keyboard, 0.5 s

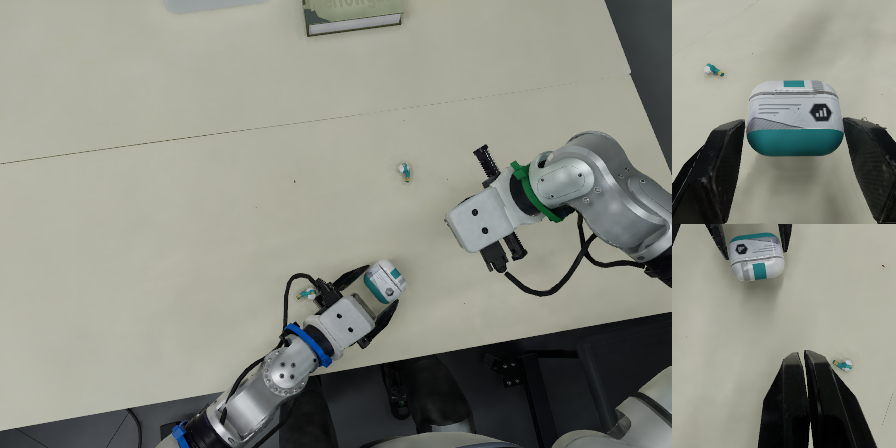R 144 574 155, -47 88 -4, -49 -22 84, 0. L 60 673 87, 70 33 63, 64 12 -76, 53. Camera 747, 0 97 25, 100 0 0

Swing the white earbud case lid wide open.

R> a85 r5 s10 i5 j7 L> a57 r27 w41 i17 e13 l5 x41
